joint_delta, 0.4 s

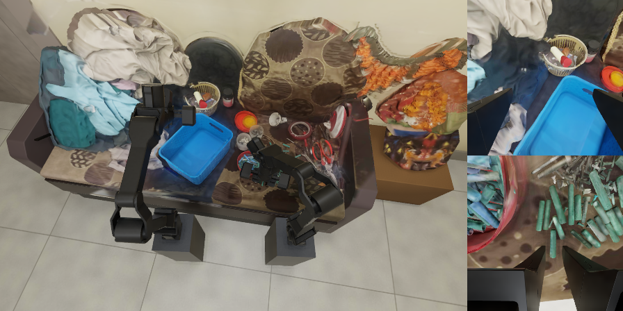R joints 30 91 46 -46 0 45, 206 -111 17, 0 -1 -100, -26 -97 1, 18. L joints -1 71 73 -44 0 1, 354 226 282, 75 0 -66, -2 -100 -2, 86. Camera -174 -15 966, 47 3 -88, 4 -100 -1

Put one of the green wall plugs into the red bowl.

R498511498509498499482
